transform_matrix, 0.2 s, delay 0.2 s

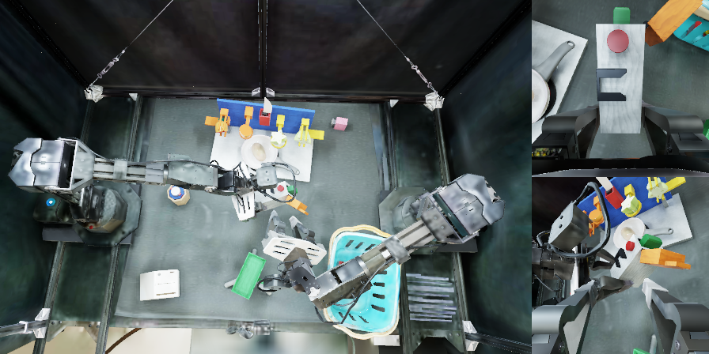R -45 -62 252, 76 28 -59, -13 -82 -56, 47. L 25 -7 140, 1 -54 -84, -97 -20 12, 40. Camera -192 -20 1043, 30 0 -95, 3 -100 1
right matrix: 0.641 -0.129 0.756 -0.045 -0.501 -0.817 0.285 -0.062 0.581 -0.562 -0.589 0.252; gripper: 0.047
left matrix: 0.235 -0.972 0.006 0.025 -0.817 -0.201 -0.541 -0.007 0.527 0.122 -0.841 0.140; gripper: 0.040

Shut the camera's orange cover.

right matrix: 0.522 -0.438 0.732 -0.058 -0.730 -0.673 0.118 -0.078 0.441 -0.596 -0.671 0.221; gripper: 0.048
left matrix: 0.235 -0.972 0.012 0.028 -0.807 -0.202 -0.554 -0.011 0.541 0.120 -0.832 0.145; gripper: 0.000
